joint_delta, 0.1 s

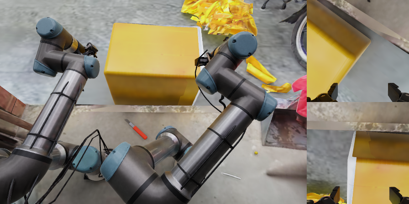R joints 45 -127 109 -94 -70 -42, 373 -300 627, 50 0 -86, -3 100 -2, 87. L joints 78 -109 110 -112 -92 -46, 457 278 543, 33 -10 -94, -51 82 -27, 88. Camera -159 -43 1261, 47 -1 -88, 0 -100 1

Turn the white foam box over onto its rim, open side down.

L547619477444428288500
